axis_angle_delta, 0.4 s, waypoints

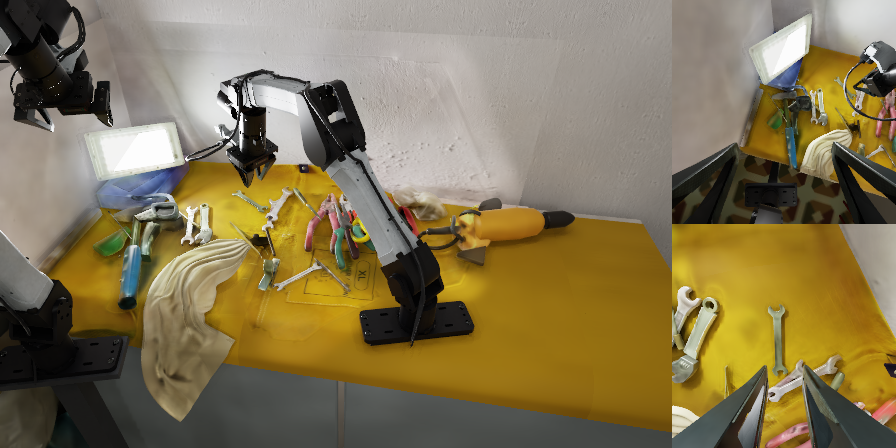R 430 -20 70, 14 11 -98, 63 -78 0, 38. L 277 257 311, 47 -1 -88, 1 -100 1, 98. Camera -552 -95 696, 78 -10 -62, -13 -99 0

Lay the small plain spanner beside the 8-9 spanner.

right position: -0.1 0.6 -1.1; rotation: -0.35 0.93 0.14 1.4; gripper: 3.7
